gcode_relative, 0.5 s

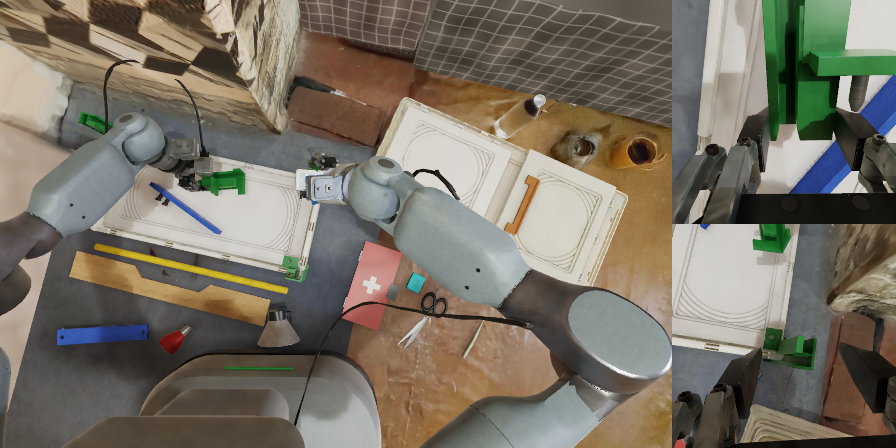R 489 -130 286, 27 42 -86, 95 -1 30, 63. L 516 192 92, -11 -11 -99, -99 -5 12, 45. Camera 303 -199 1137, 9 2 -100, 0 -100 -2

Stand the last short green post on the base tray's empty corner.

T1 G91 G1 X-19.6 Y12.3 Z3.6 A-3.4 B-8.4 C5.8 S64.1
T2 G91 G1 X-32.4 Y-49.0 Z13.0 A-6.4 B6.9 C1.3 S0.0
